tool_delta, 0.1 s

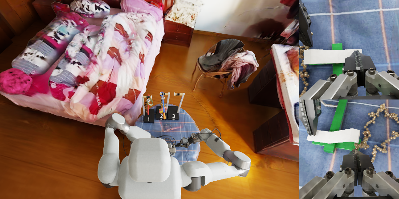R 216 1418 399, -72 69 -9, -13 0 99, 4. L 185 1415 328, 50 86 -2, -4 0 -100, 0. Camera 1442, -1 84 54, 100 1 0

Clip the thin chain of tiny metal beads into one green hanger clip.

R500492502501500499496 L500500500500500500500
